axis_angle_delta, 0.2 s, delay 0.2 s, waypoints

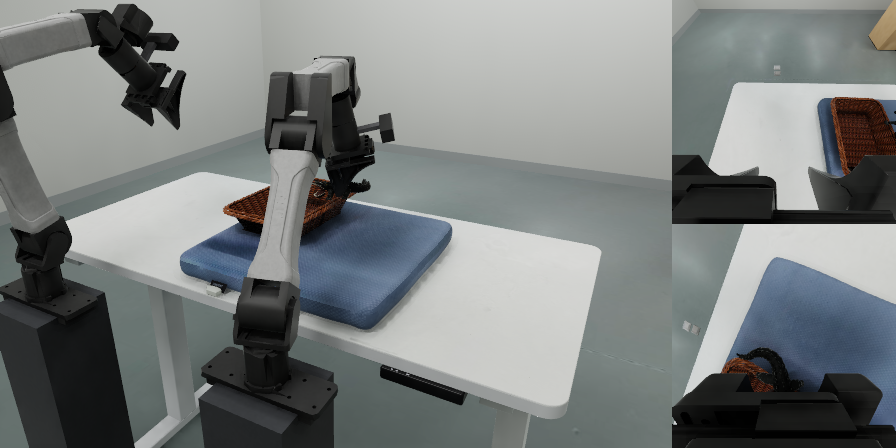R 452 -121 139, 24 -16 -96, -89 -43 -16, 28. L 336 254 262, 70 0 -71, 1 -100 0, 74. Camera -495 -631 506, 81 44 -39, 48 -88 0

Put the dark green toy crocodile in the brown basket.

right position: -2.7 7.1 -0.7; rotation: -0.06 0.01 1.00 14.5; gripper: 0.0
left position: 0.0 0.0 0.0; rotation: -0.04 0.99 -0.11 0.1
